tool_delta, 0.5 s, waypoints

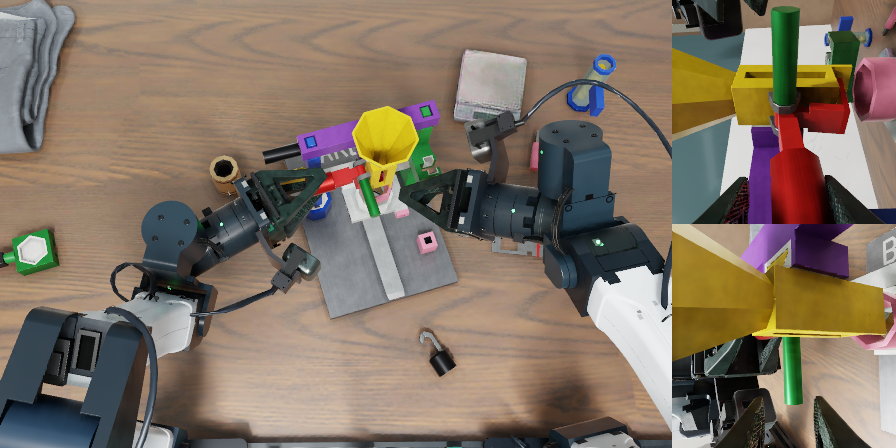R 88 695 273, -87 40 31, 46 87 17, 24. L -24 721 301, 86 -1 51, -1 100 4, 34. Camera 925, 0 95 33, 100 0 0

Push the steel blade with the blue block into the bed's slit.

R500500500500500500501 L500501488500500500501
